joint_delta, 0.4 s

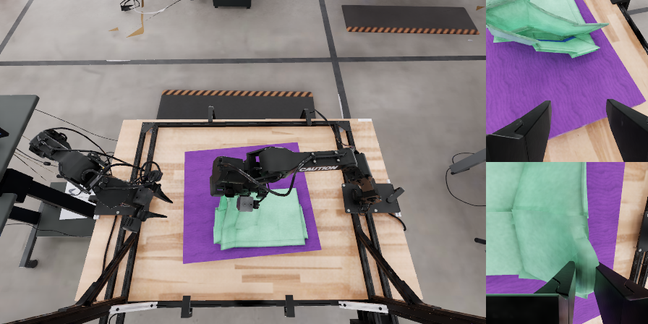R joints 5 123 126 -66 0 -91, -39 56 226, -3 47 -88, -8 88 47, 12. L joints -32 43 51 -53 -12 -12, -91 247 245, -18 -69 -70, -97 25 0, 39. Camera -253 8 928, 42 0 -91, -1 -100 -1

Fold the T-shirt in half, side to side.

R500445454494500502488 L500500500500500500501
